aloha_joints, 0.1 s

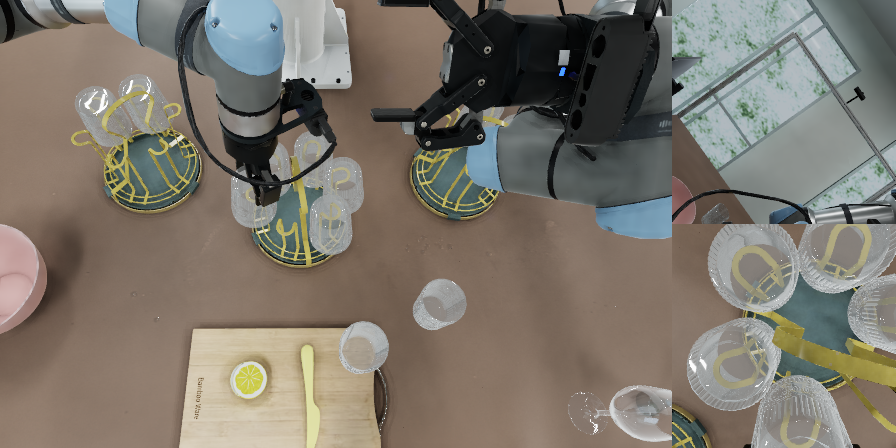R joints 37 -40 95 -112 111 -56, 484 -86 197, 2 -9 -100, 90 44 -2, 66. L joints -60 -143 -68 -213 -127 -104, 565 53 542, -2 -100 -1, -57 0 82, 88. Camera 834 -16 815, -40 9 -91, 7 100 7
[-1.042, -2.497, -1.183, -3.725, -2.215, -1.822, 1.00, 0.651, -0.693, 1.665, -1.951, 1.937, -0.977, 0.76]

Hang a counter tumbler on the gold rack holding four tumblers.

[-1.042, -2.497, -1.183, -3.725, -2.215, -1.822, 1.00, 0.637, -0.714, 1.631, -1.891, 1.929, -0.961, 0.30]
